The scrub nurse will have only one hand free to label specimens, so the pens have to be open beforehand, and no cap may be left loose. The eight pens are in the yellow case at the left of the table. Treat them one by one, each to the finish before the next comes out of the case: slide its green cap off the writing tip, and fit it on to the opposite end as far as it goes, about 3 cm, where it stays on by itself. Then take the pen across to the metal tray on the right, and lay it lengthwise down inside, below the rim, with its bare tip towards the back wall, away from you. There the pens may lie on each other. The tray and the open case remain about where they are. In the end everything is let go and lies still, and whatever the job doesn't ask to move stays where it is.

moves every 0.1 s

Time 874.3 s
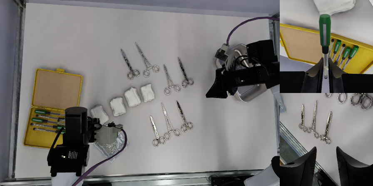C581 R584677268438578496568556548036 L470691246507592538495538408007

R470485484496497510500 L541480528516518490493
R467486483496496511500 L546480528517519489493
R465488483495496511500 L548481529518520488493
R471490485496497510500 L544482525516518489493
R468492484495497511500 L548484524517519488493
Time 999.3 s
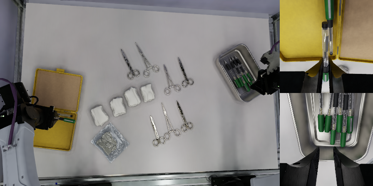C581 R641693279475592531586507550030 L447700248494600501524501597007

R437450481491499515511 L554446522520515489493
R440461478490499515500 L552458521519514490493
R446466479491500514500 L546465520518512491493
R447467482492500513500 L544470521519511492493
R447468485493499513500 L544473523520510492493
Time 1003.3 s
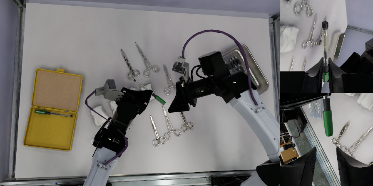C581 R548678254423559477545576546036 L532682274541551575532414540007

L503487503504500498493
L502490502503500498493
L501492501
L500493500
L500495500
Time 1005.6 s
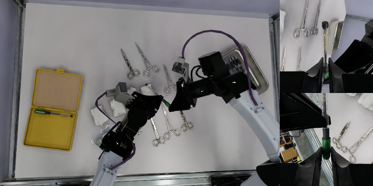C581 R548678254422559477545577546014 L542680268549549573534413536007

R500499501501500500486
hold
L492499507501497500493
L485499513501494500493
L475499520501491500493
L469499523501489500493
L467499524501489500493
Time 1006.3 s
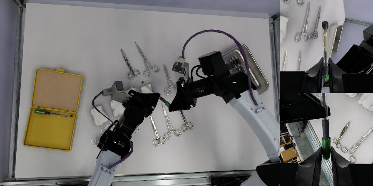C581 R548677254422559477545577546014 L537680271545549575532413537007

L470500520501491500493
L478499514501494499493
L481500512500495499493
L486499508501497499493
L492499505498506496493
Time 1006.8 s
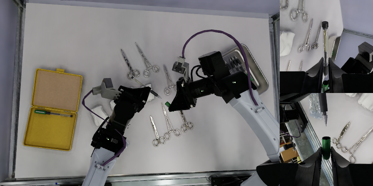C581 R548677254422559477545577546014 L530680276539549578529413540007

L497499502496514494493
L499500501494521491493
L502505498493526491493
L505514493506532511493
L505518489521535529493
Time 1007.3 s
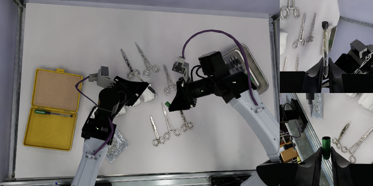C581 R548677254422559477545577546014 L529676279556546569532411533007

L505514488536537542493
L502512491545538549493
L500512493550538552493
L500511493552539554493
L499507495554538554493
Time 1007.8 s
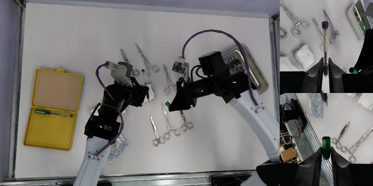C581 R548677254422559477545577546014 L530679276560546566576443471007

L496504499556537554493
L495502501557536554493
L494503502557536555493
L494505502557535555493
L493509500556535556493
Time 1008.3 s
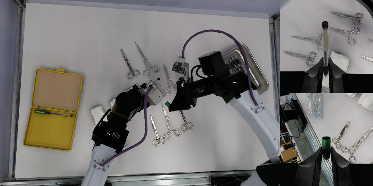C581 R548677254422559477545577546014 L531677276562540568568517428007

L492513499555534556493
L493510500556535555493
L494506501557536554493
L496502502558536553493
L501500500544529539493
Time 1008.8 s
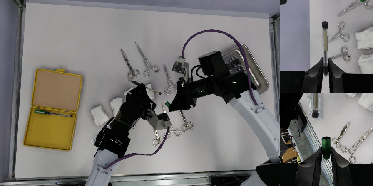C581 R548677254422559477545577546015 L529681276564541565496586449007

L506499497530522524493
L510499496516516512493
L511503493508513506493
L512507490503512504493
L512508490501511502493
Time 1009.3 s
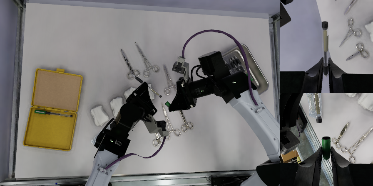C581 R548677254422559477545577546015 L531678276567539563476592469007

L510509491500509501493
L507509493499507501493
L506510494499505501493
L505510494499504500493
L504510495498504500493
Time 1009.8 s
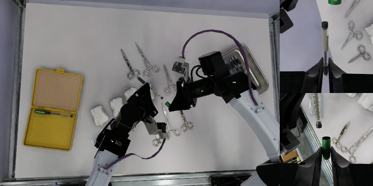C581 R548677254422559477545577546015 L532677275570539560474592471007

L503510495498503500493
L502510496498503501493
L500510497
L499509498
L498507499
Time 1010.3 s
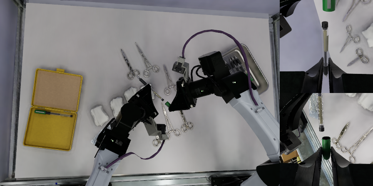C581 R548677254422559477545577546015 L534679274572540557473592471007

L498504500
L498501501
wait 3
L501500500
L503502500
L504503501
L502502501
